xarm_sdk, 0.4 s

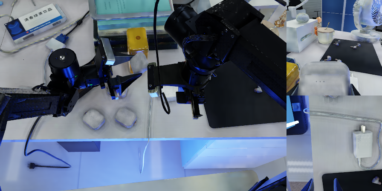R 259 -137 173, -1 10 -100, 100 -8 -1, 24. L 379 -32 131, 19 -98 -5, -98 -19 7, 59. Camera 21 -2 688, 43 -7 -90, -11 -99 3
right.set_servo_cartesian([258.7, -136.5, 172.7, -179.2, -5.4, 85.5])
right.set_gripper_position(228)
left.set_servo_cartesian([378.8, -32.4, 131.0, 125.4, -85.2, -24.5])
left.set_gripper_position(573)

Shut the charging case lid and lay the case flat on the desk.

right.set_servo_cartesian([256.7, -134.4, 170.7, -179.4, -3.9, 84.5])
right.set_gripper_position(217)
left.set_servo_cartesian([442.3, 58.6, 130.3, 156.6, -74.9, -37.2])
left.set_gripper_position(184)
